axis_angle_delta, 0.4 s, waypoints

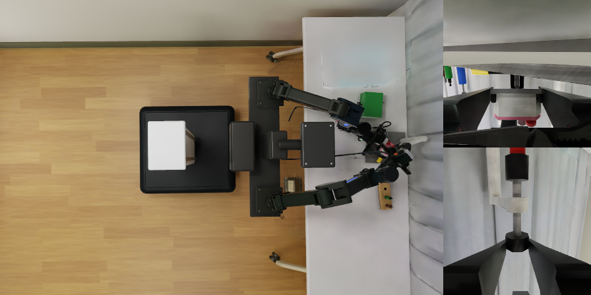R 545 1 270, 71 68 -17, -69 72 0, 28. L 544 -1 54, 84 -53 -14, 53 85 0, 68. Camera -266 -50 1983, 2 2 -100, 100 1 2

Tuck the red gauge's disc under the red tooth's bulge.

right position: 0.0 -0.1 -1.2; rotation: -0.66 0.03 -0.75 0.3; gripper: 1.6
left gripper: 5.0
